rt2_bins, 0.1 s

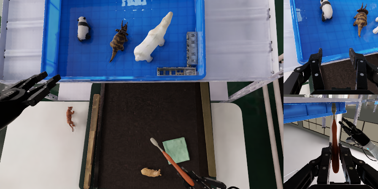R 355 -58 354, 64 76 7, -76 65 -7, 13. L 602 340 423, 76 -32 -56, -22 -95 23, 51. Camera 446 8 895, 23 11 -97, 7 -99 -10

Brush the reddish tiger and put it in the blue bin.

0 128 128 128 128 128 128 255 118 133 121 128 129 128 126
